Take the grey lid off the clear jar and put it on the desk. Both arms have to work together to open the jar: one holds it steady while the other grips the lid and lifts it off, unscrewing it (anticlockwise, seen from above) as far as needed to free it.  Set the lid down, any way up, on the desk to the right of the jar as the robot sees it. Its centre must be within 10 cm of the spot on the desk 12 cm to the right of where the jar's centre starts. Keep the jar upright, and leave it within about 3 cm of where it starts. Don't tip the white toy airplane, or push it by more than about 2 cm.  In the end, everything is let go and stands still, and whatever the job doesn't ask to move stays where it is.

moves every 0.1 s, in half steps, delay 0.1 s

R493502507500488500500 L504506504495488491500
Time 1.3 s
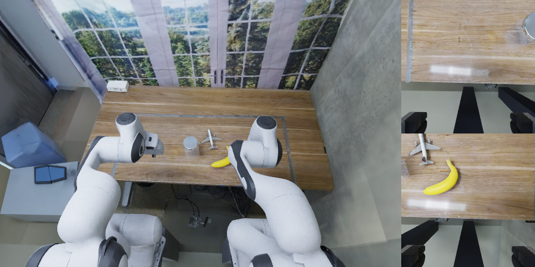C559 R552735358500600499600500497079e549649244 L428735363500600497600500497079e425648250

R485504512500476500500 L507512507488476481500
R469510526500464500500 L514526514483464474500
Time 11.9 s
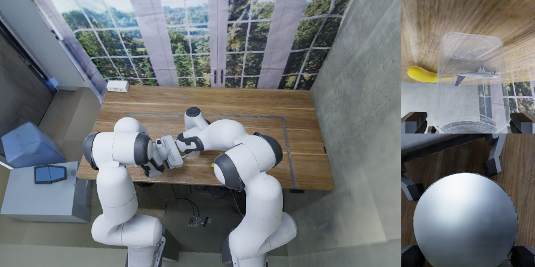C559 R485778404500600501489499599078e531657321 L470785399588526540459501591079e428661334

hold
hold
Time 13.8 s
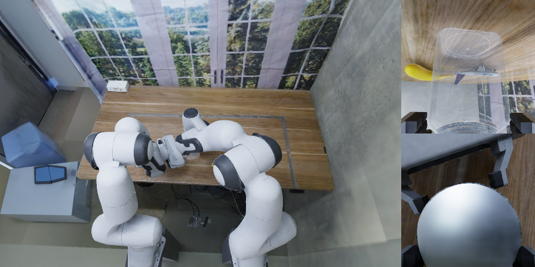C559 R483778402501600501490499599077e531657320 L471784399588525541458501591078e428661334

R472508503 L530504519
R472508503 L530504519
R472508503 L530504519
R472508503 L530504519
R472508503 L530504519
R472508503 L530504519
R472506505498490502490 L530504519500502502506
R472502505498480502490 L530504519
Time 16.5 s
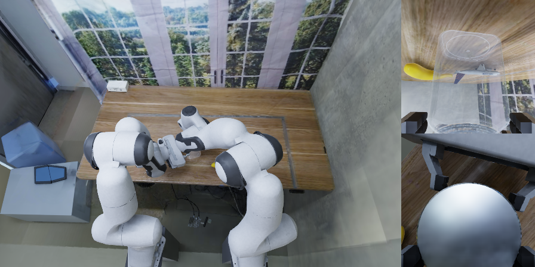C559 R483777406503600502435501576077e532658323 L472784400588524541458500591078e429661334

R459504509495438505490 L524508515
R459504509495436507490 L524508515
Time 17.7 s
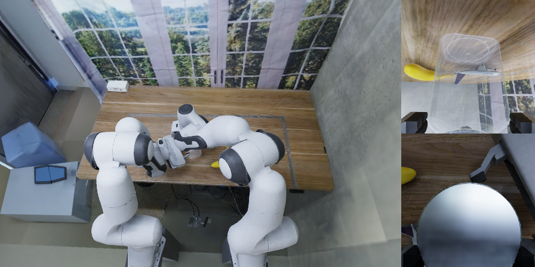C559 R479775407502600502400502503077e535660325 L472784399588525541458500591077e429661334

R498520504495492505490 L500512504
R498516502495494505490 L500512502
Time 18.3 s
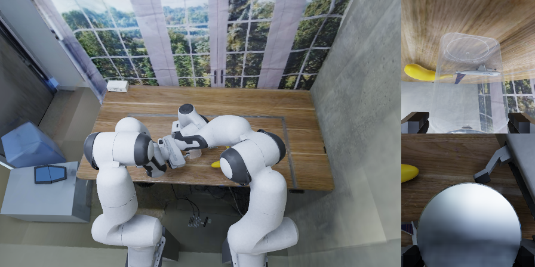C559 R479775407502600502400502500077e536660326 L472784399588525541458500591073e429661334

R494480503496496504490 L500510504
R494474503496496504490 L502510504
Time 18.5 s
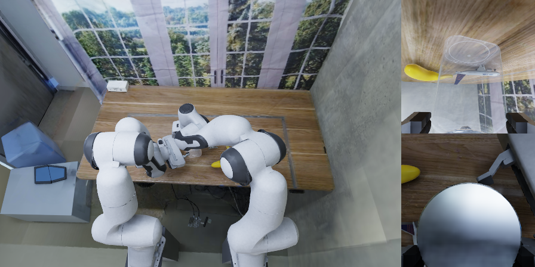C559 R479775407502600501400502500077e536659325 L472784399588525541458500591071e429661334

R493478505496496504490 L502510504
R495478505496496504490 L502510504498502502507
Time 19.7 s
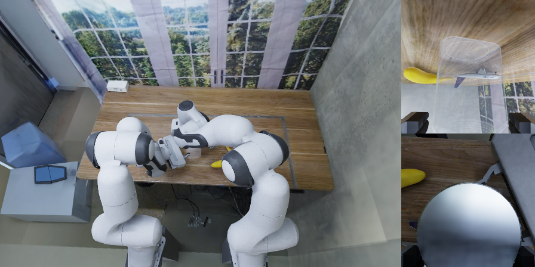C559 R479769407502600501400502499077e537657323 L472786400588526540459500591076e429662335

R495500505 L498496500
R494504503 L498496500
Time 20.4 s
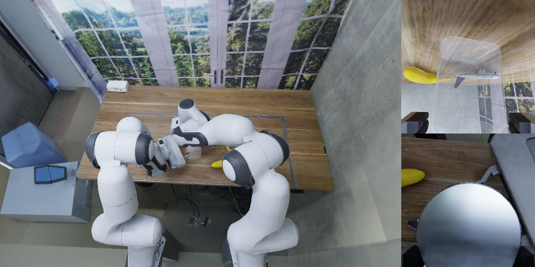C559 R479768407500600500400500498077e537657323 L472786400588526540458500591076e429662335

R498502502 L500496498
L500496498
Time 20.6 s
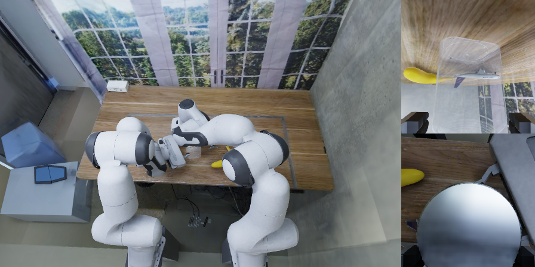C559 R479769407500600499400500498077e537658323 L472786400588526540458500591076e429662335

L500496498
L500496498
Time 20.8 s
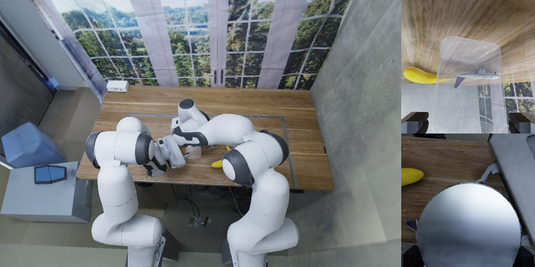C559 R479769407500600499400500498077e537658324 L472786400588526540458500591076e429662335

hold
hold
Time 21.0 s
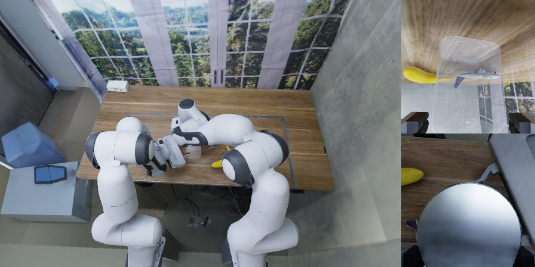C559 R479769407500600499400500498077e537658324 L472786400588526540458500591076e429662335

hold
hold
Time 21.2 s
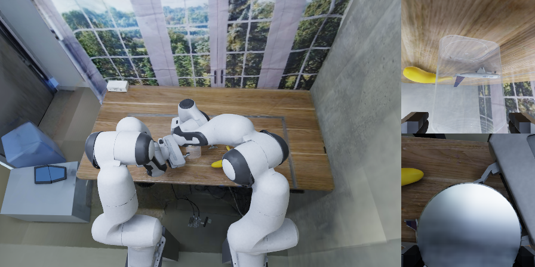C559 R479769407500600499400500498077e537658324 L472786400588526540458500591076e429662335

hold
hold
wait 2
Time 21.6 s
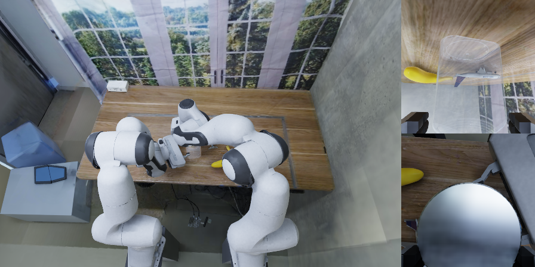C559 R479769407500600499400500498077e537658324 L472786400588526540458500591076e429661335

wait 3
R507498489508486501490 L485500496
R514496478514472500490 L473500489
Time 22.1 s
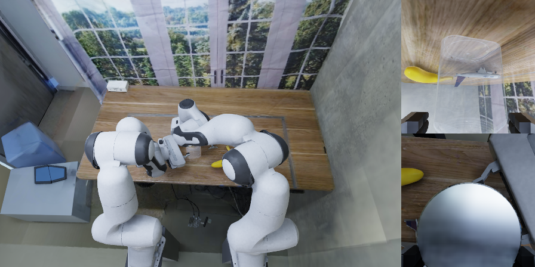C559 R478769407500600499400500498077e537658324 L472786399588526540458500591076e429661334

R531494454520462502490 L447498476
R548492432524456501490 L426492466
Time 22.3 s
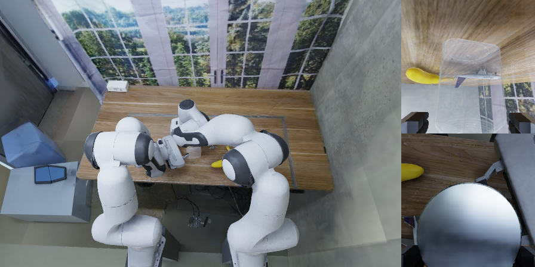C559 R478769407498600501400498491077e538657323 L471786399588527540459500591076e429661334

R551490438520468500490 L438490473
R556490431522468497490 L432482472504498496500
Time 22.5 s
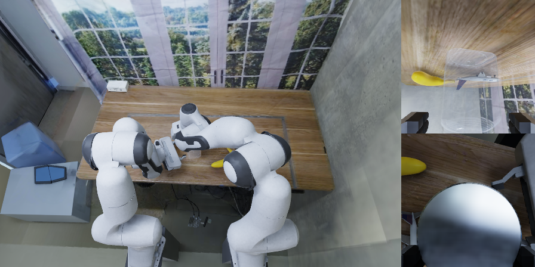C559 R479770404496600505402497481077e538655320 L466786396588528539459500591076e427660333

R556492429522468499490 L430478468504498496500
R549494436520470500490 L438478471
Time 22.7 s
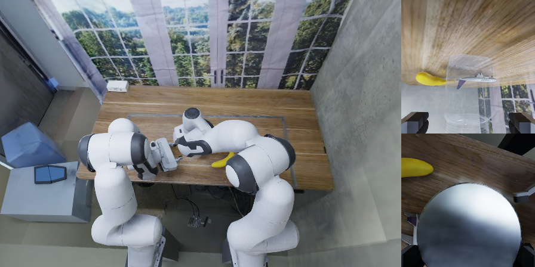C559 R482769400495599509404497473077e540653316 L461786394587528539459501591076e425659332

R552510429520466502490 L430474468504498496500
R552520427523462503490 L426472466504498496500
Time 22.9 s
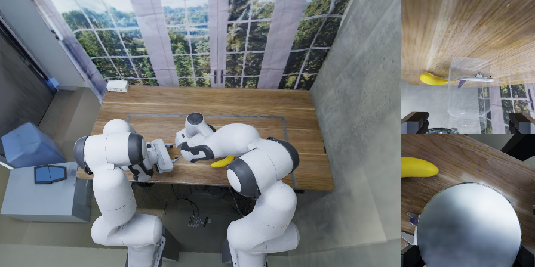C559 R484770396493599512406498465077e540651312 L455785392587528539459501591076e423658331

R543518441519472504490 L445476474504500496500
R540538447512484503490 L451478478504498496500
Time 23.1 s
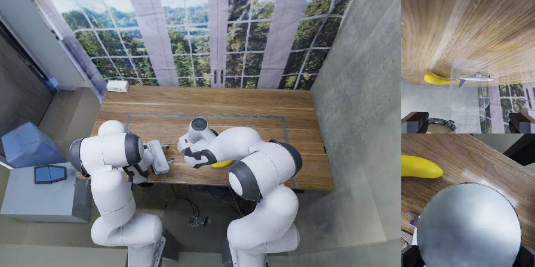C559 R487771392490598516410498457077e541649310 L450783390587528539459500591076e421657329

R535552456508492499490 L459478481
R527568469506496499490 L474484487
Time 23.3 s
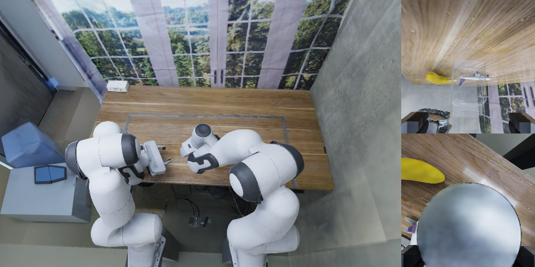C559 R489774389489598518412499453077e542649309 L446782388587528540459500591076e419656327

R520586480 L485488494
R507594489 L494492499
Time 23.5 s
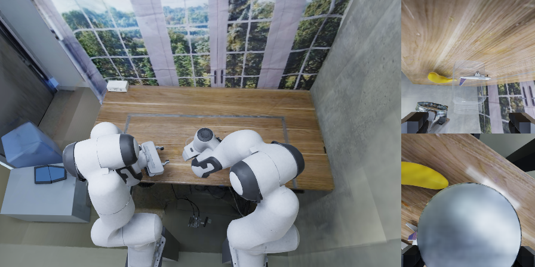C559 R492778387490598519412501452077e542650311 L444781387587528540458500591076e418655326

R498592496 L498494500
R494582501 L498494500
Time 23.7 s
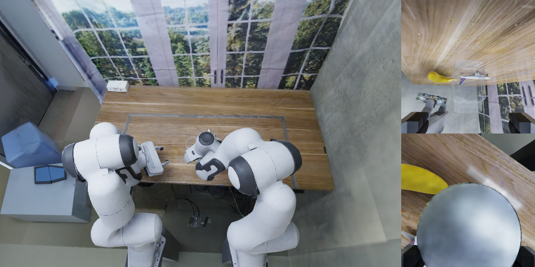C559 R494784386491598520412501452077e541652315 L444781387587528540458500591076e418655326

R491556507 L498494500
R489542511 L496496500
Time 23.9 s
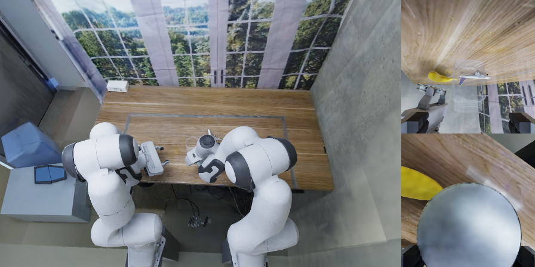C559 R494790385490598519412500452077e539655319 L444781387587527540458500591076e418655326

R489534511 L496498500
R491532511
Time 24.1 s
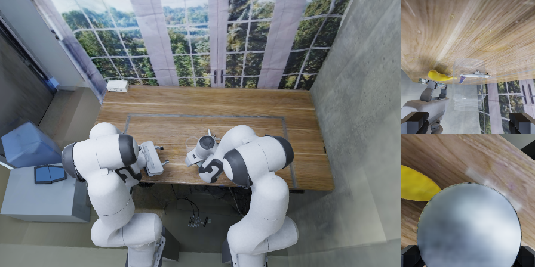C559 R494793386490598518412500452077e538656322 L444780387588526540458500591076e418655326

R491530507
R491530507
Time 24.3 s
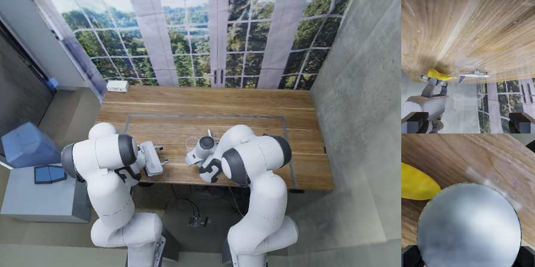C559 R494794386490598519412500452077e537658323 L444780387588526541458500591076e418655326

R491530505
R491528507
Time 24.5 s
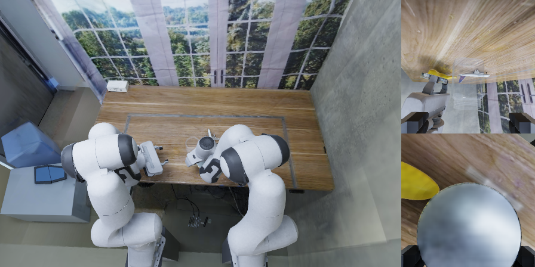C559 R494796387490598519412500452077e536659324 L444780387588526541458500591076e418655326

R493528507
R493524505
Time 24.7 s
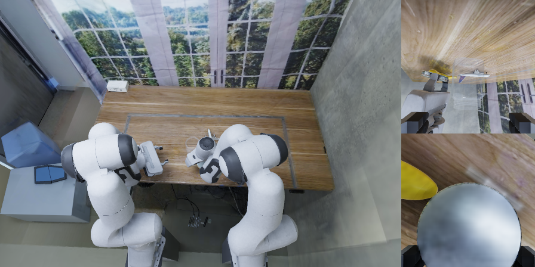C559 R494797387490598519412500452077e536660325 L444780387588526541458500591076e418655326

R492518503
R492514501
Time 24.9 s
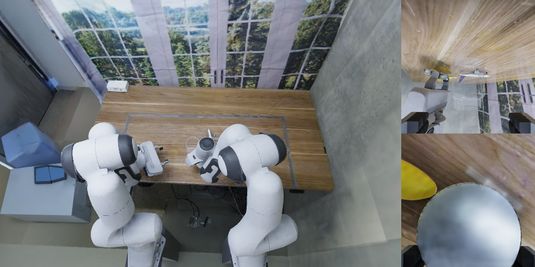C559 R494799387490598519412500452077e535660326 L444780387588526541458500591076e418655326

R492510501
R492508501
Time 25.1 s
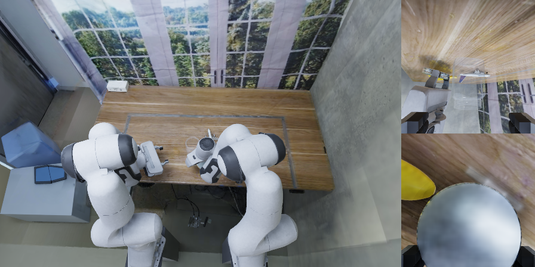C559 R494799387490598519412500452077e535661327 L444780386588526541458500591076e418655326

R494506501
R496506500
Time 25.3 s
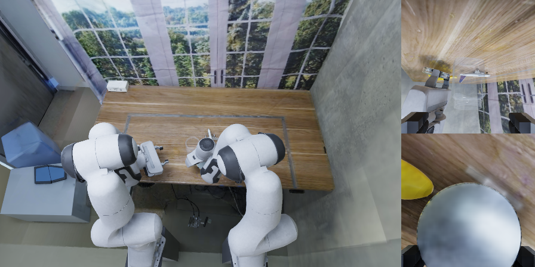C559 R493799387490598519412500452077e535661327 L444780386588526540458500591076e418655326

R498504500
hold
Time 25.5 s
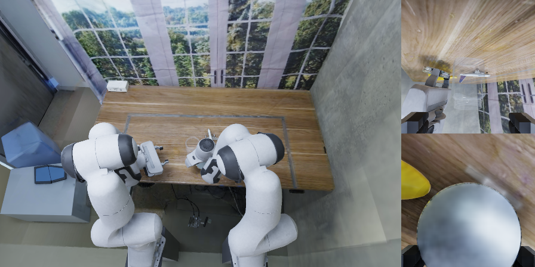C559 R493800387489597520412500452077e534662328 L444780386588526540458500591076e418655326

hold
hold
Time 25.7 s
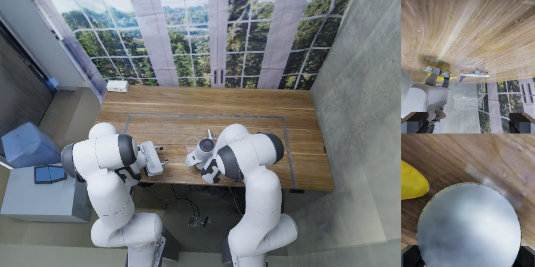C559 R493800387489597520412500452077e534662328 L444780386588526540458500591076e418655326

hold
R500504500502500500490
R500512500506500501490
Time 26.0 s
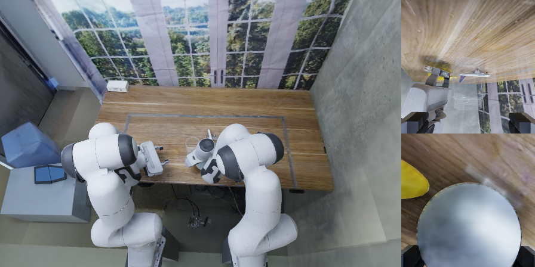C559 R493800388489597520412500452077e534662328 L444780386588526540458500591076e418655326

R500516500508500503490
R498522498509500505490
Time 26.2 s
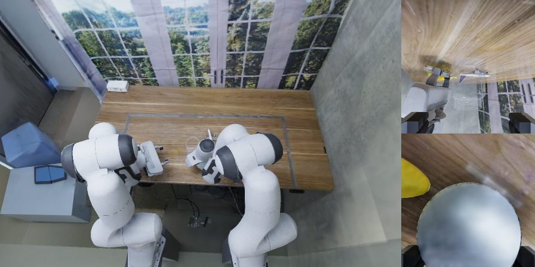C559 R493800388489597522412500452077e532662328 L444780386588526540458500591076e418655326

R498522496509498505490
R500520496509500507490
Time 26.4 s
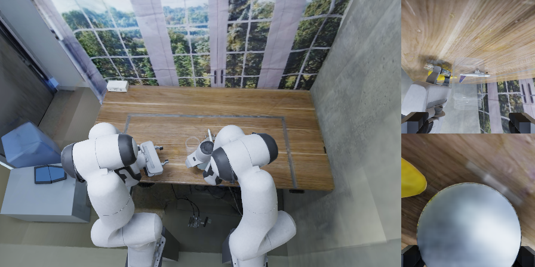C559 R493802388487596524412500452077e529664328 L444780386588526540458500591076e418655326

R502516498509500505514
R502516496509500505500
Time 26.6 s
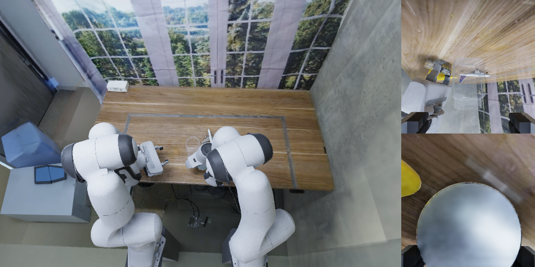C559 R492802388485595527412500452077e525665328 L444780386588526540458500591076e418655326

R502520498506500503500
R502520498506502503500
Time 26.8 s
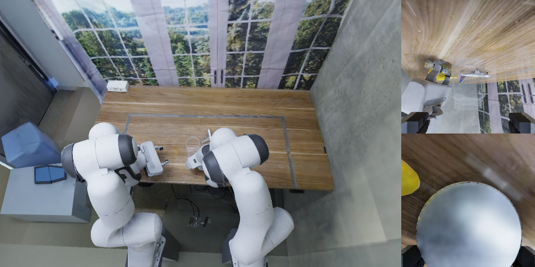C559 R492803388484594529413500451078e522666327 L444780386588526540458500591076e418655326

R502516502504504504500
R501512506504504504500
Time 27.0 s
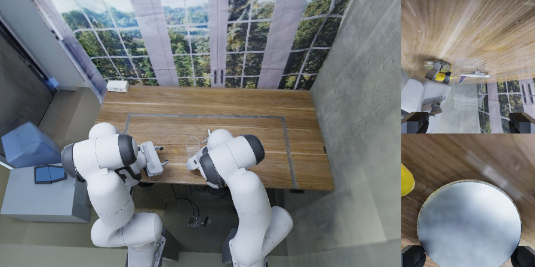C559 R492804388483594530413500450078e519667327 L444780386588526540458500591076e418655326

R497506512
R496500517
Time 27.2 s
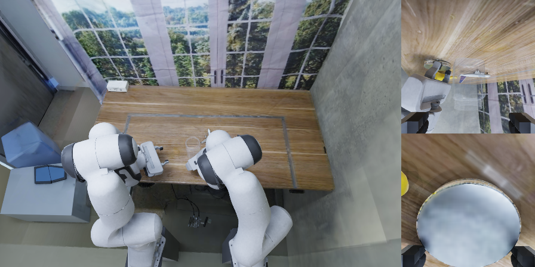C559 R492805388482593531413500450078e518668327 L444780386588526540458500591076e418655326

R496488519
R496478519
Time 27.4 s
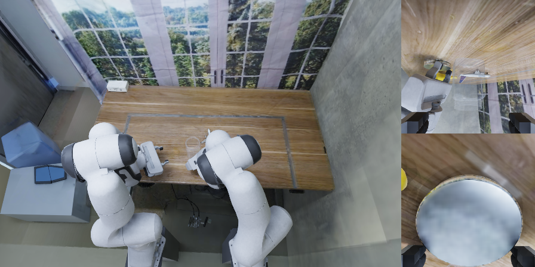C559 R491805389481593532414500450078e518669328 L444780386588526540458500591076e418655326

R499462510500506500500
R502446504498506498500
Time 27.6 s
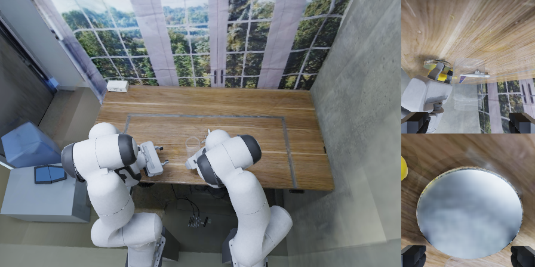C559 R491804390481593532414500450078e518668328 L444780386588526540458500591076e418655326

R509420491496506496500
R516396482494504497500
